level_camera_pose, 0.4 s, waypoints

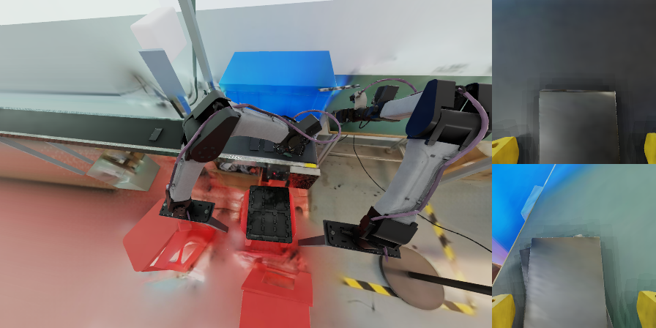R 478 535 598, -14 63 77, 98 1 17, 71. L 159 525 403, 20 82 54, 93 1 -37, 73. Camera 546, -7 86 51, 100 8 0
R619634399486563577598501517071 L540631351520582554593501463073

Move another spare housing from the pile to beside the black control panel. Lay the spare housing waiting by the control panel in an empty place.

R618635399487564576599501516072 L539633350520583552592502462072
